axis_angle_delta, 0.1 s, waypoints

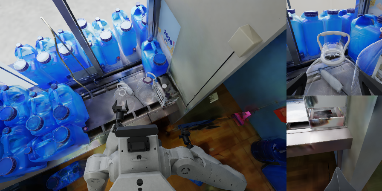R 236 -403 81, 95 14 -28, 15 -99 0, 0. L 443 123 414, 99 -11 -11, -11 -99 0, 75. Camera 73 -28 1518, 34 -2 -94, -9 -100 -1

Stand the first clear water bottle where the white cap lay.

right position: 0.0 0.0 0.0; rotation: 0.25 0.95 -0.19 0.1
left position: -2.7 0.5 2.0; rotation: 0.16 0.99 -0.02 3.0; gripper: 7.6
